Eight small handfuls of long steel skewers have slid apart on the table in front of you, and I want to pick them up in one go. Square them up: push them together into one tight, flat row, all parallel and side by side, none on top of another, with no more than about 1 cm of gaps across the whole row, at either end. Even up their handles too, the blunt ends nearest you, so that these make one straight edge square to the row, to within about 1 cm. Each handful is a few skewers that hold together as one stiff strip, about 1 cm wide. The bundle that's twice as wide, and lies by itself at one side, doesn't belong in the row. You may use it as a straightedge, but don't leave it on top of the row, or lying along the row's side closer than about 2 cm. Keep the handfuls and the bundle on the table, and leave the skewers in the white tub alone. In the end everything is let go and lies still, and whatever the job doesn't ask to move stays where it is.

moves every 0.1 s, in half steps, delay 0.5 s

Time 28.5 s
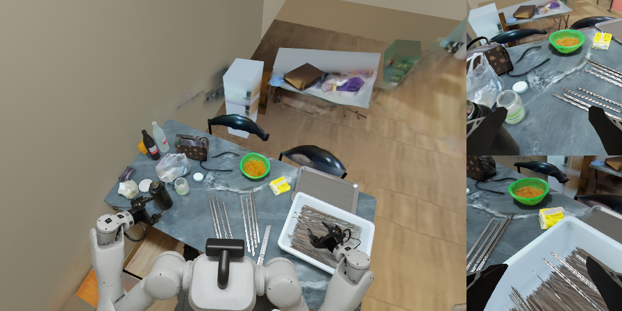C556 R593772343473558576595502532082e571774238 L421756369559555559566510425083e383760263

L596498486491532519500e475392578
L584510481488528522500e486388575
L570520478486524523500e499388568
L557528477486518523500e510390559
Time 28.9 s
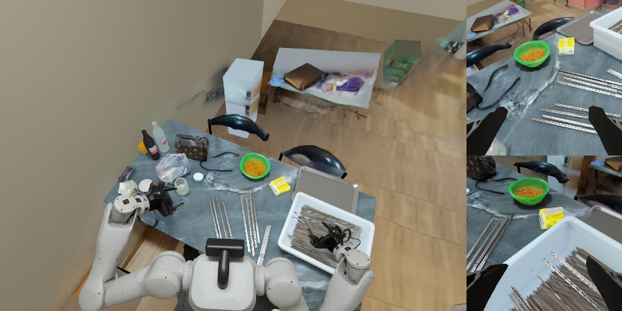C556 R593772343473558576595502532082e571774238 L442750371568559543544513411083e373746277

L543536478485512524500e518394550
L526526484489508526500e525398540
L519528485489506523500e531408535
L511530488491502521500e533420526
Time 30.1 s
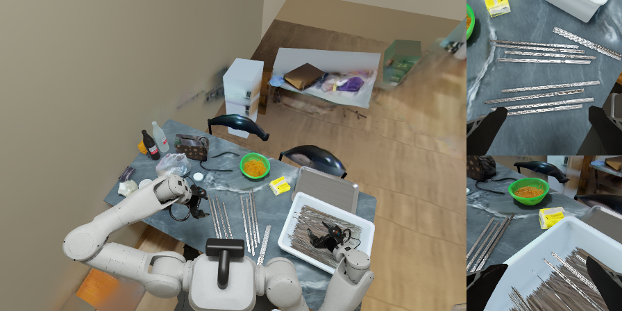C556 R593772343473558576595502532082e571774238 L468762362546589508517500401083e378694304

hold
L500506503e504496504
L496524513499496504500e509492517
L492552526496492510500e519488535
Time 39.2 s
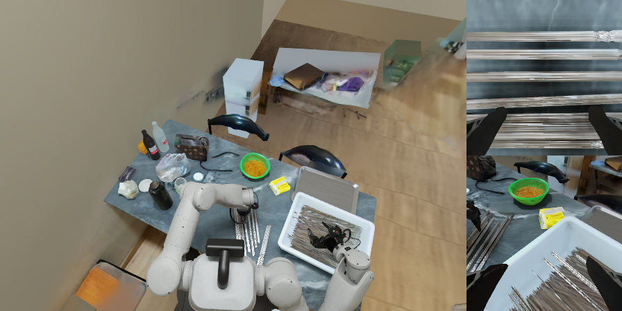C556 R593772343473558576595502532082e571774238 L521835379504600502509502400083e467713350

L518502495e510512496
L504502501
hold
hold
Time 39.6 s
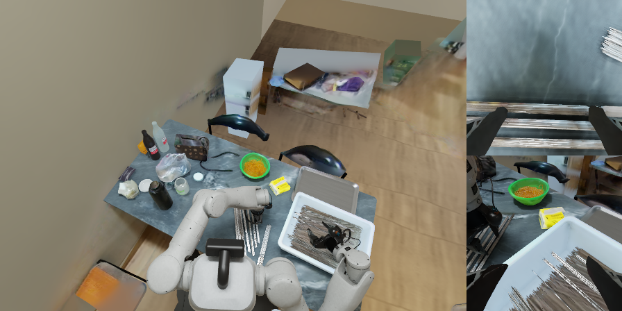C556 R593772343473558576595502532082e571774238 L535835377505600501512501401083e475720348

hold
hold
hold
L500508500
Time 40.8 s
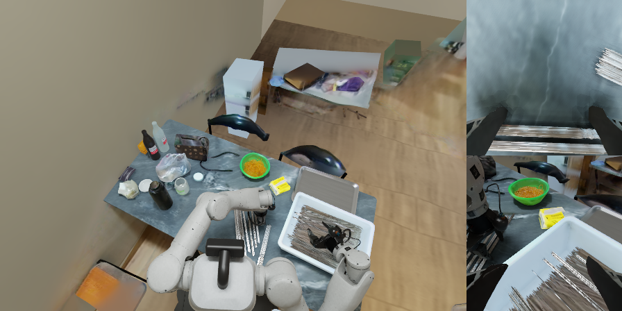C556 R593772343473558576595502532082e571774238 L536839376506600501512500401083e476723347

L473498499
L472500498
L470500497
L470500497
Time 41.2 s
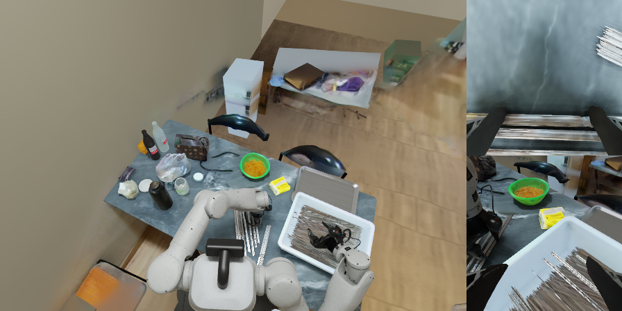C556 R593772343473558576595502532082e571774238 L531839375506600501512500401083e474720348

L473498496
L476498499
L479500499
L493468502
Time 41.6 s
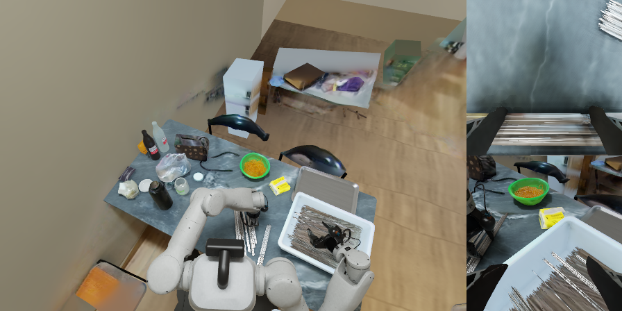C556 R593772343473558576595502532082e571774238 L526839375506600501512500401083e471718350

L507436501
L513450504
L504482504
hold
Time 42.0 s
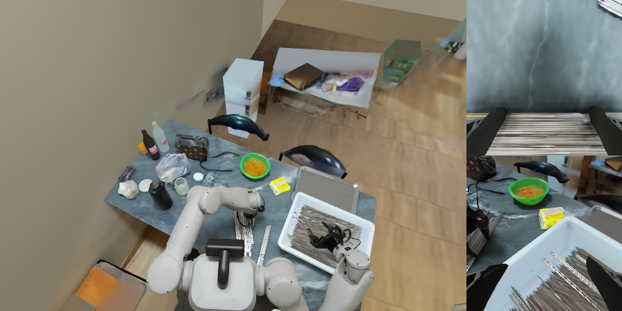C556 R593772343473558576595502532082e571774238 L522839374506600501512500401083e468714350

hold
hold
L500500497500502500500e500498500
L504498493501510499500e501494499
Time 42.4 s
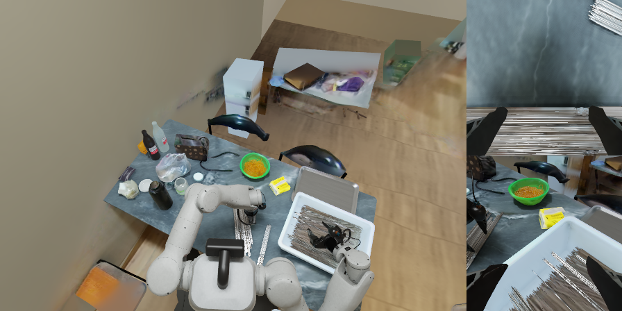C556 R593772343473558576595502532082e571774238 L523831375506600501512500401083e467710350

L512494487504522496500e500490497
L518492478504534493500e497486497
L522488465504542490500e496482496
L520486456504548490500e496476496
L520484441503556491500e496474493
L514482430500562492500e496472493
L505480419498566493500e494470492
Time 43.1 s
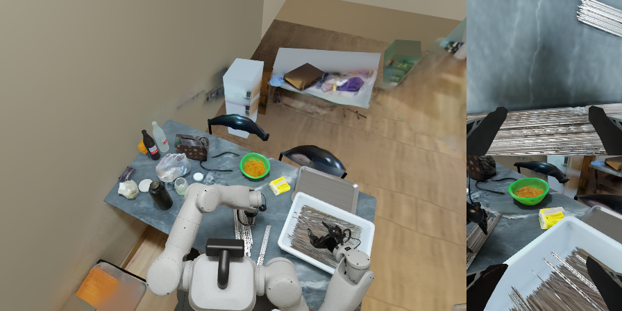C556 R593772343473558576595502532082e571774238 L526830371510599502492503400083e467707349

L491480414498570496500e494470492
L479482409496572496500e494470492
L468484412496568499500e496472490
L458484419496566504500e496474490
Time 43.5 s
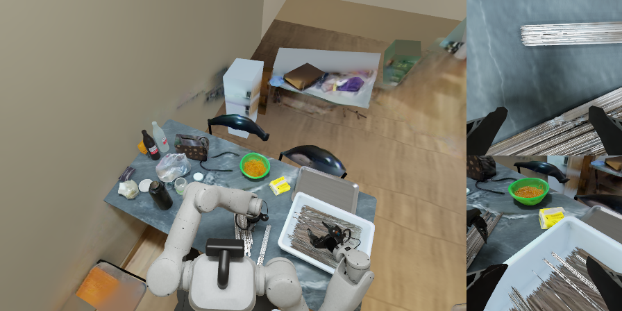C556 R593772343473558576595502532082e571774238 L530827360517599498456506410083e466703348

L453484428496562504500e496478490
L453486442496552504500e494480492
L455490454497542506500e496484493
L467492468499532504500e497488494
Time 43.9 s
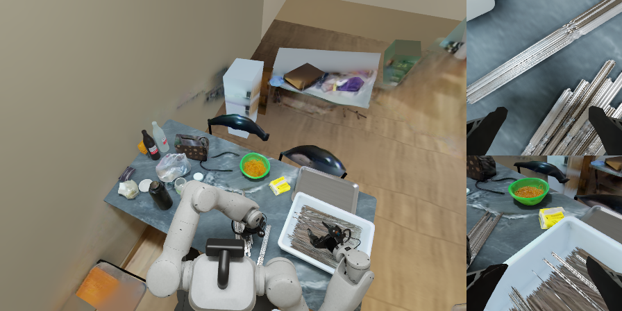C556 R593772343473558576595502532082e571774238 L526824342515598487417506444083e465698347

L480494481499520501500e498492496
L493496493500508500500e499496499
hold
hold
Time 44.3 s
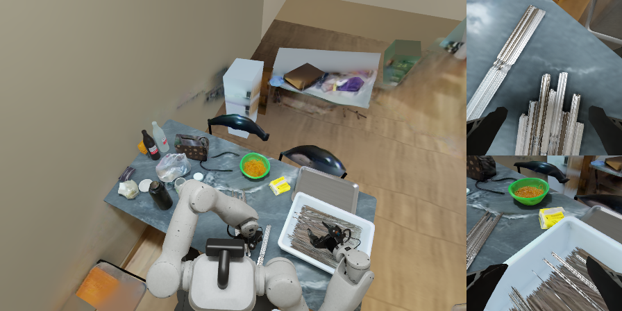C556 R593772343473558576595502532082e571774238 L516821329505598480402501481083e465694345

hold
hold
L501510493499500501460
L505520486499500501460
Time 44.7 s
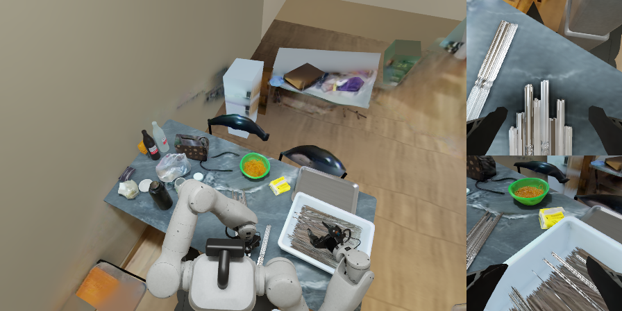C556 R593772343473558576595502532082e571774238 L514821326502598479401500490083e464693344

L505526483500500500460
L504520487499500499470e489534520
L502518486499500501483e485538524
L511520480497498500495
L511524480
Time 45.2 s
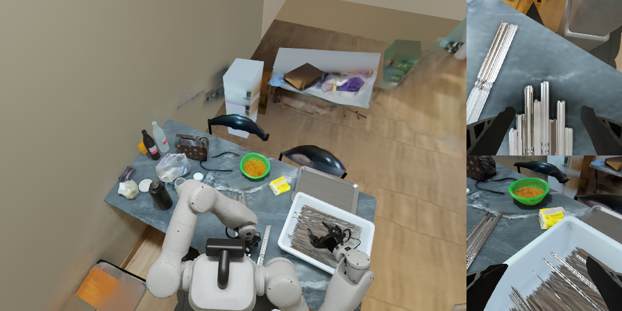C556 R593772343473558576595502532082e571774238 L514822325502598479400500490049e465694345

L505520486
L504520487e500528508
L505524486e502532510
L509524479
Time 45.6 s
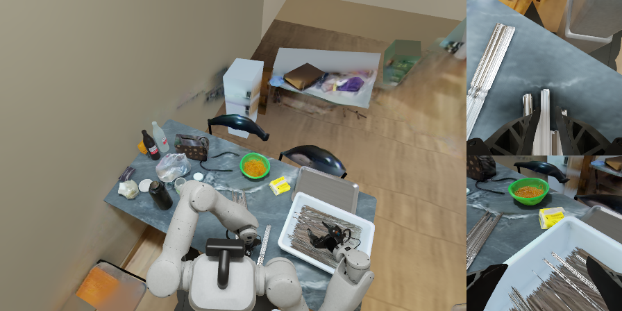C556 R593772343473558576595502532082e571774238 L515826322501598479401499490020e465700348

L507518484
L504520487
L507524487
L507526484
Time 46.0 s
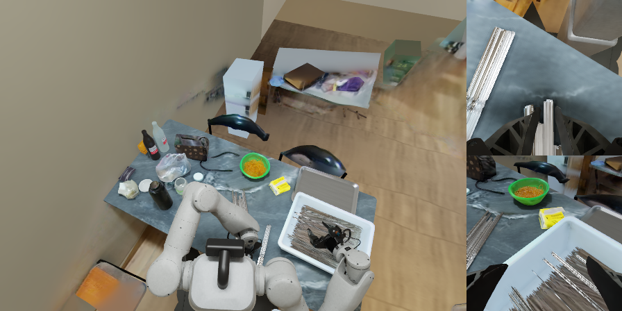C556 R593772343473558576595502532082e571774238 L516830320501598479400499490020e467704349

L504520487
L501516499
L502518507
L500512517
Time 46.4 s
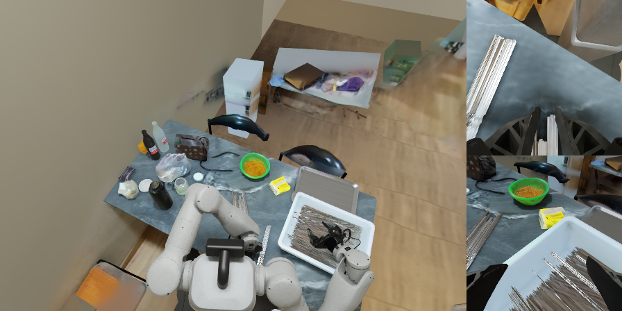C556 R593772343473558576595502532082e571774238 L517834317502598479401499490020e468708349

L499504524
L498502531
L498502534
L498502534
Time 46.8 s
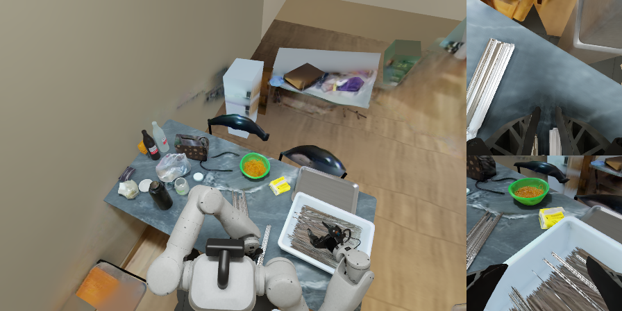C556 R593772343473558576595502532082e571774238 L517838316501598479400499490020e470711349

L497500535
L498500528
L498502528
L498502531
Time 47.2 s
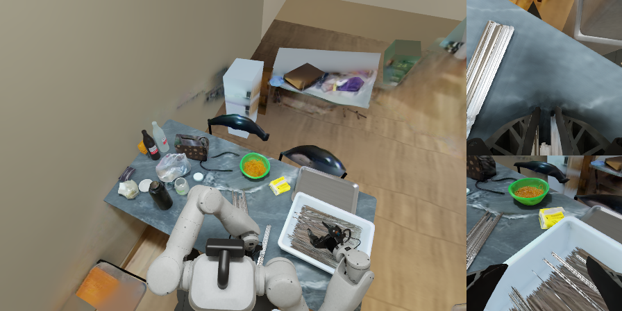C556 R593772343473558576595502532082e571774238 L517839321501598478400499491020e469712350

L497502535
L498502534
L497502533
L497502533
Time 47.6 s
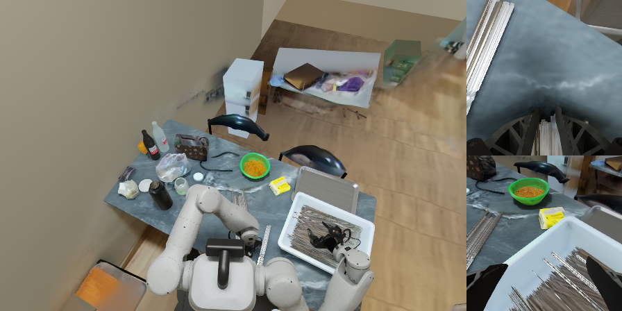C556 R593772343473558576595502532082e571774238 L516838326502598478400499491020e468711350

L496500527
L498500520
L498502514
L500490500
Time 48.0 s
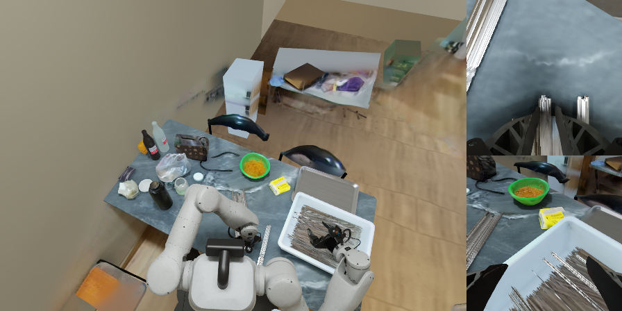C556 R593772343473558576595502532082e571774238 L516838333502598479400499491020e466711351

L501478484
L499482475499502499511
L494494475499502499511
L491500475500500500506
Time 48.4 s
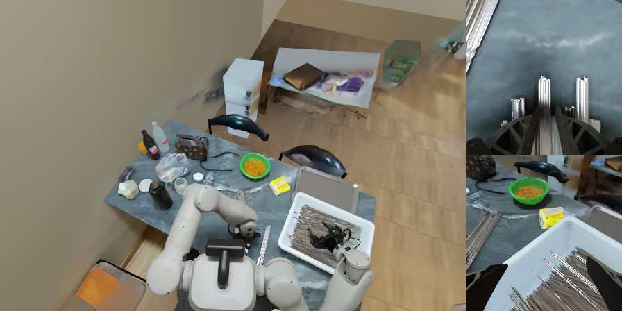C556 R593772343473558576595502532082e571774238 L516838336502598479400500490020e466711351

L491500472
L492498470
L492498470
L492500470
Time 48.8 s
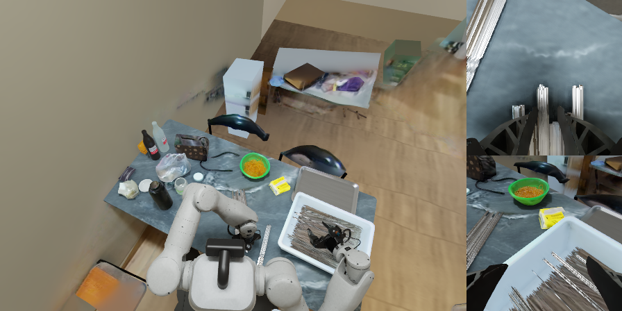C556 R593772343473558576595502532082e571774238 L515836331502598479400500491029e465709351

L494500478
L498504482
L501510482
L501514487
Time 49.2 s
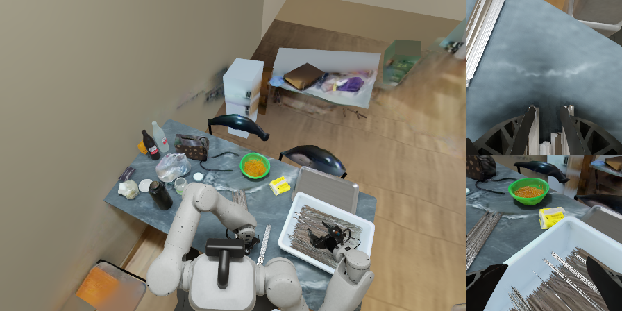C556 R593772343473558576595502532082e571774238 L513836326501598479400500491030e465708350

L499518499
L499512516
L498504526
L498502531
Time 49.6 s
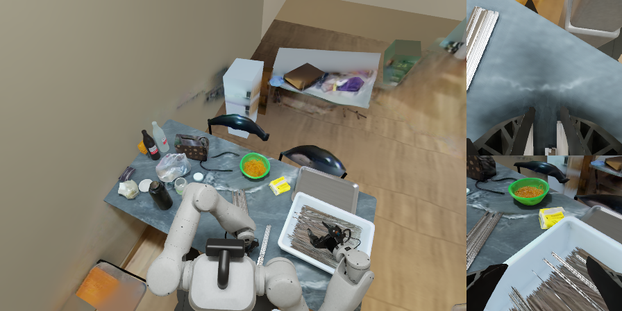C556 R593772343473558576595502532082e571774238 L512837322502598479400500491030e465709350

L498502534
L499502524
L498502526
L498500528
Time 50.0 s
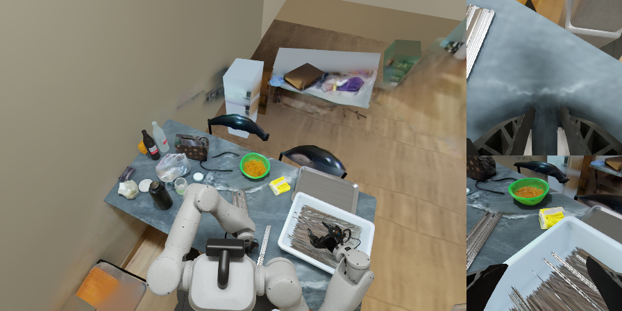C556 R593772343473558576595502532082e571774238 L512838324502598478400500491030e466710351

L497502535
L498502534
L498502523
L498502514
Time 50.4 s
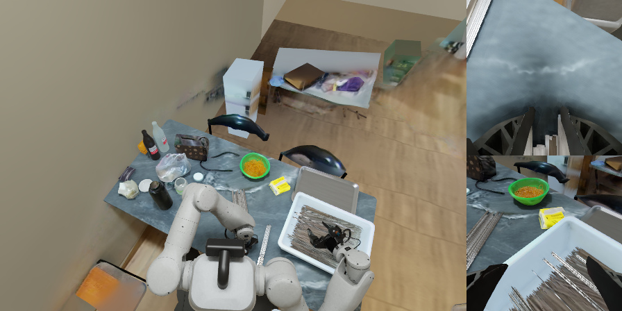C556 R593772343473558576595502532082e571774238 L512838329502598478400500491030e465710351

L497502511
L500490500
L501478484
L511482477500500500512
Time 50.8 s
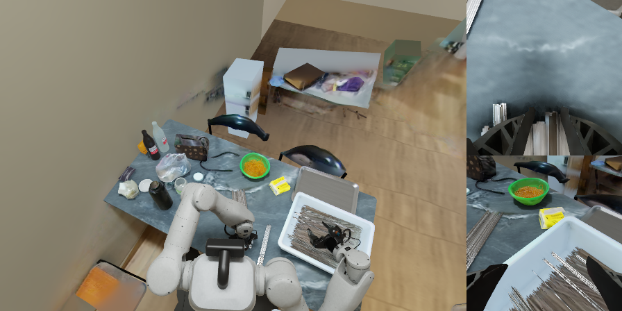C556 R593772343473558576595502532082e571774238 L511838334502598479400500491030e464710351

L518494481500500500512
L522500480500500500506
L523500478
L518500484
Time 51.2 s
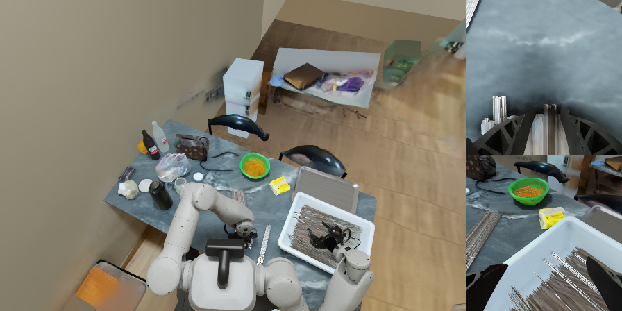C556 R593772343473558576595502532082e571774238 L511837334502598479400500491030e464709351

L509506484
L505510483
L503514489
L501518499
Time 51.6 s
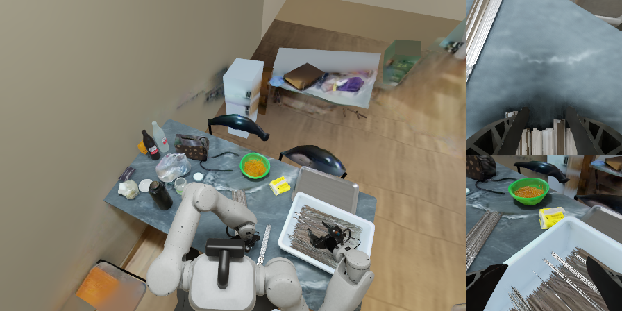C556 R593772343473558576595502532082e571774238 L515836330502598479400500491041e466709350

L499512516
L499506524
L499502527
L498502526
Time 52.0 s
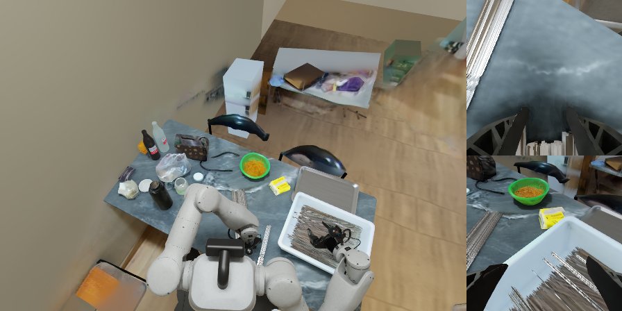C556 R593772343473558576595502532082e571774238 L516837328502598479400500491041e467710350

L496502521
L496502521
L498502517
L499502516
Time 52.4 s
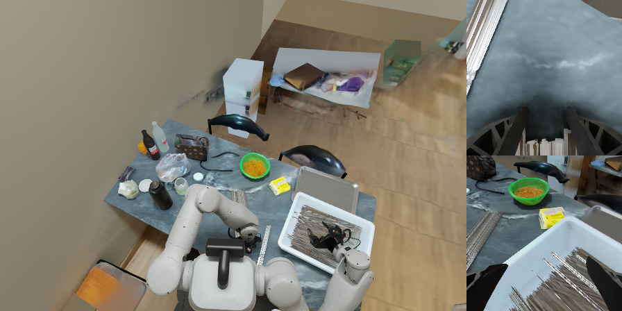C556 R593772343473558576595502532082e571774238 L516838331502598479400500491041e467711350

L499502513
L500480500
L501458484
L504466487
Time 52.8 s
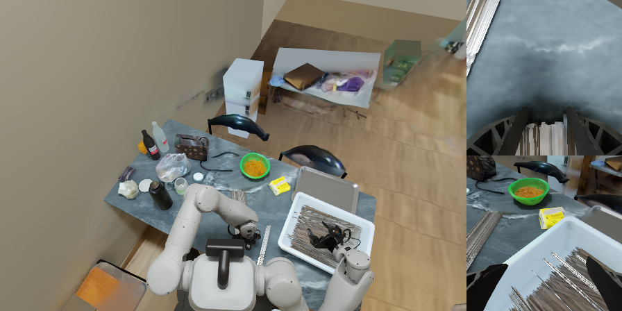C556 R593772343473558576595502532082e571774238 L516838334502598479400500491041e466711351

L501488499
hold
hold
hold
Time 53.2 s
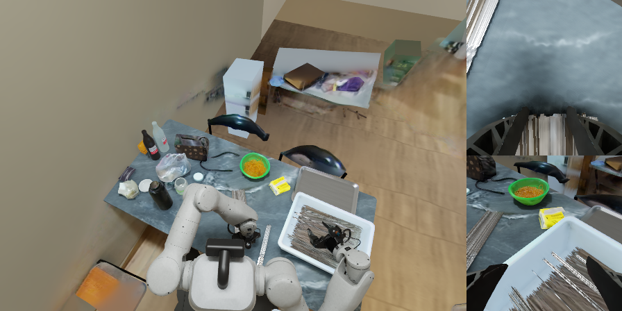C556 R593772343473558576595502532082e571774238 L516835334501598479400499491041e465709351

L496464527503500500540
L493428554506500500540
L496410571508498500526
L495408569508500500507
L496408571510500498500
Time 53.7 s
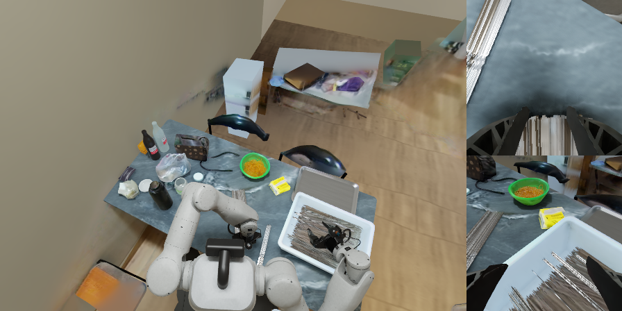C556 R593772343473558576595502532082e571774238 L516833334502598479400500491041e464705350

L496408574510498498500
L496408574510498498500
L496408574510498498500
L496408571510500498500
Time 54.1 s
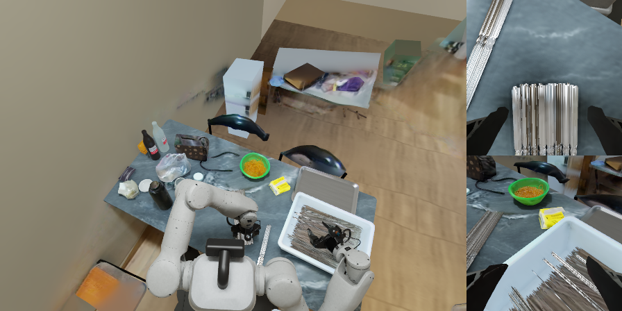C556 R593772343473558576595502532082e571774238 L513815346500599483400499492082e458695348

L496410571510500498500
L496410571507498498500
L496408571507498498500
L500444544507498498500
